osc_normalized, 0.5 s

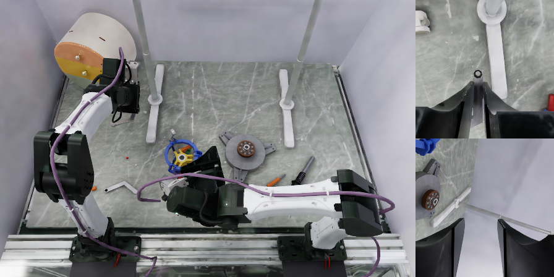R 198 0 220, 92 14 -35, 32 21 92, 44. L 433 251 123, 61 -16 -78, -17 -98 8, 13. Camera -175 42 954, 51 -4 -86, -1 -100 4

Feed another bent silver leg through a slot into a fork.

[0.092, 0.027, -0.030, -0.064, 0.011, 0.030, 0.01, -0.119, -0.260, 0.224, -0.049, 0.104, 0.172, 1.00]
